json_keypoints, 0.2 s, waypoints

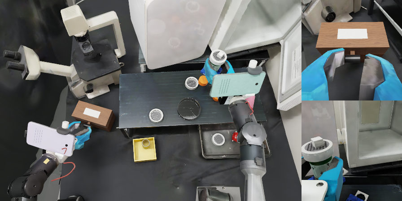R 454 -297 305, 98 2 -21, 2 -100 -2, 44. L 293 229 124, 73 -27 -63, -35 -94 -1, 34. Camera 57 -44 910, 40 -2 -92, -5 -100 0
{"right": {"points": [336.4, -299.3, 330.2, 453.2, -265.0, 305.8, 454.2, -328.9, 304.4]}, "left": {"points": [204.9, 260.8, 198.8, 283.6, 203.6, 123.6, 302.2, 253.7, 123.9]}}

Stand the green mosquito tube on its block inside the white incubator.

{"right": {"points": [346.4, -329.7, 332.4, 462.9, -314.0, 306.1, 463.6, -334.0, 305.2]}, "left": {"points": [204.8, 260.8, 198.8, 283.3, 203.2, 123.5, 302.2, 254.1, 123.9]}}
